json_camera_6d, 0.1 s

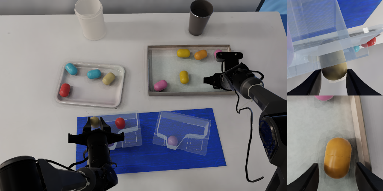R 296 -48 927, 17 3 99, 98 4 -17, 45. L -155 86 821, -23 -57 79, -96 -2 -29, 31. Camera 855, -1 -42 -91
{"right": {"position": [0.296, -0.048, 0.927], "rotation": [0.048, -0.999, 0.018, 0.985, 0.044, -0.169], "gripper": 0.045}, "left": {"position": [-0.155, 0.086, 0.821], "rotation": [-0.181, 0.819, 0.544, -0.957, -0.019, -0.289], "gripper": 0.031}}

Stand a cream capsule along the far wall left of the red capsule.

{"right": {"position": [0.295, -0.042, 0.928], "rotation": [0.031, -0.999, 0.029, 0.985, 0.026, -0.173], "gripper": 0.046}, "left": {"position": [-0.155, 0.091, 0.826], "rotation": [-0.177, 0.826, 0.535, -0.957, -0.016, -0.291], "gripper": 0.044}}
